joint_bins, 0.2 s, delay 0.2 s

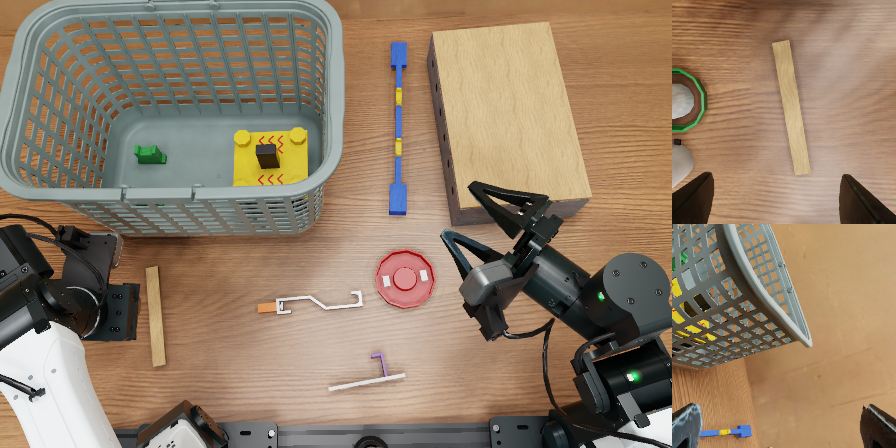R joints 16 37 24 9 -31 -66, 245 -91 291, 68 73 -6, 37 -26 89, 76. L joints 36 61 52 -66 7 39, 180 353 165, 28 5 -96, -4 -100 -6, 59. Camera 21 35 895, 34 3 -94, -2 -100 -4

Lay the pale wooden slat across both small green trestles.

128 128 128 128 128 128 207 121 144 109 163 124 115 161
